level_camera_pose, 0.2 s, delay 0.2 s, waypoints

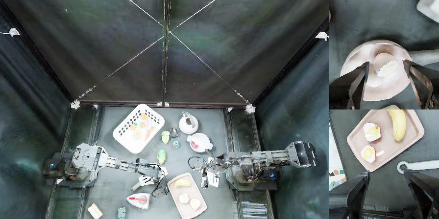R 228 1096 144, -34 89 -30, 16 36 92, 51. L -40 1218 182, -10 99 3, -91 -8 -42, 53. Camera 1247, 2 89 45, 100 -3 0
R557774286466589470516536592051 L490805296490599503409492458053

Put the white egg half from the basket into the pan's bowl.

R557774286466589470516537592052 L493779295491600503410493458052
